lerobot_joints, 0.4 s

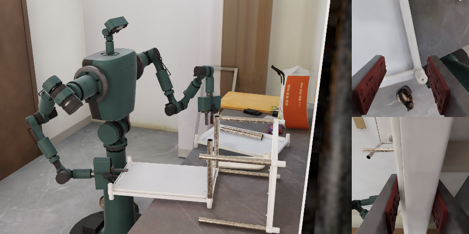R joints 48 -119 99 78 126 -61 104, 140 -169 29, 94 34 2, 2 0 -100, 21. L joints -116 -97 112 -117 -17 134 -12, 417 301 156, 7 -19 -98, -41 -90 14, 35. Camera 942 -1676 929, -32 88 -34, 94 34 0
{"right_j1.pos": 47.8, "right_j2.pos": -118.5, "right_j3.pos": 98.9, "right_j4.pos": 78.1, "right_j5.pos": 126.2, "right_j6.pos": -60.8, "right_j7.pos": 104.0, "right_grip.pos": 25, "left_j1.pos": -115.7, "left_j2.pos": -96.6, "left_j3.pos": 112.1, "left_j4.pos": -117.4, "left_j5.pos": -17.3, "left_j6.pos": 134.2, "left_j7.pos": -12.3, "left_grip.pos": 41}

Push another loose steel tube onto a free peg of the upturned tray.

{"right_j1.pos": 57.3, "right_j2.pos": -126.1, "right_j3.pos": 100.4, "right_j4.pos": 73.1, "right_j5.pos": 126.4, "right_j6.pos": -55.0, "right_j7.pos": 97.8, "right_grip.pos": 0, "left_j1.pos": -128.4, "left_j2.pos": -85.7, "left_j3.pos": 106.0, "left_j4.pos": -86.8, "left_j5.pos": -21.2, "left_j6.pos": 132.6, "left_j7.pos": -6.0, "left_grip.pos": 41}
